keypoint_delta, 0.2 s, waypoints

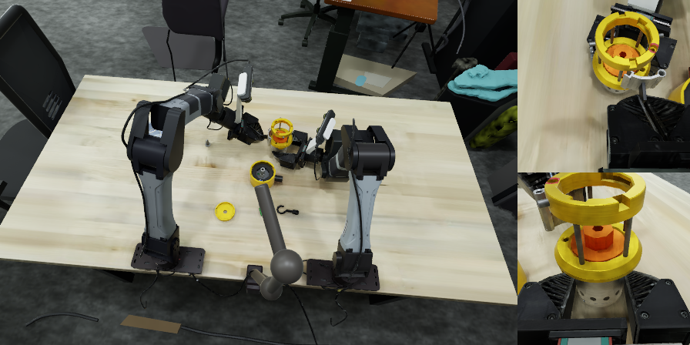R 90 821 585, -89 17 42, 42 0 91, 56. L 26 746 568, 80 60 -4, -6 1 -100, 3. Camera 846, 2 87 50, 100 -2 0

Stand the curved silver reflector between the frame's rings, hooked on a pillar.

R500500500517500537483500463 L500500500500500504500500496
